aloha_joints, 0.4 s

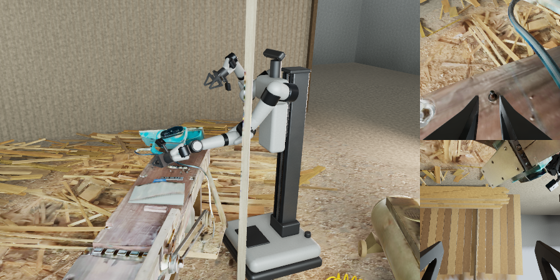R joints 40 70 119 -142 15 -69 -81, 282 -252 372, 80 0 -60, -1 100 -2, 89. L joints -11 -25 13 -72 -49 10 -55, 660 -8 35, 59 -65 -48, -76 -64 -6, 21. Camera 982 1775 818, -31 -89 -34, -94 33 0
[-0.189, -0.437, 0.218, -1.248, -0.855, 0.176, -0.957, 0.23, 0.702, 1.226, 2.076, -2.479, 0.264, -1.211, -1.407, 0.99]

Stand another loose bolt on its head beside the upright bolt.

[0.001, -0.376, 0.086, -1.626, -0.943, 0.360, -1.146, 0.25, 0.702, 1.226, 2.076, -2.479, 0.264, -1.211, -1.407, 0.99]
